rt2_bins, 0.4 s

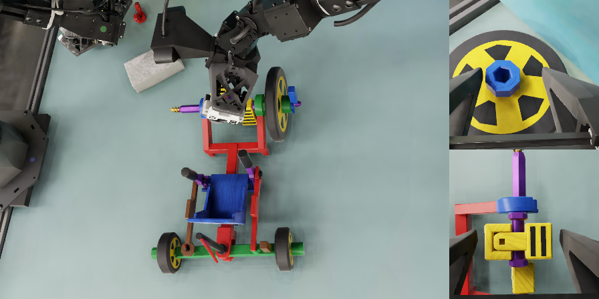R 82 13 89, -6 50 -87, 100 0 -7, 67. L 298 321 56, 58 63 -51, 75 -66 3, 48. Camera -244 -205 707, 34 29 -89, 10 -96 -27

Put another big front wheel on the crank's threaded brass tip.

0 128 128 128 128 128 128 1 127 131 126 130 129 127 76
